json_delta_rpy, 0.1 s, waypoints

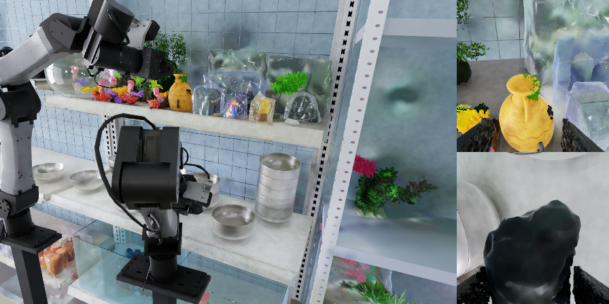R 219 -186 78, 55 -6 -83, -83 -8 -55, 59. L 179 -133 477, 95 -25 -18, -26 -97 -1, 50. Camera -476 -515 507, 91 27 -31, 30 -95 5

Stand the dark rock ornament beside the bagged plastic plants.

{"right": {"position": {"x": 3.7, "y": 1.1, "z": 2.5}, "rotation": {"roll": 0.4, "pitch": -1.2, "yaw": -0.1}, "grip": 0.19}, "left": {"position": {"x": 0.1, "y": -0.2, "z": -1.8}, "rotation": {"roll": -0.1, "pitch": 0.1, "yaw": -0.4}, "grip": 0.54}}
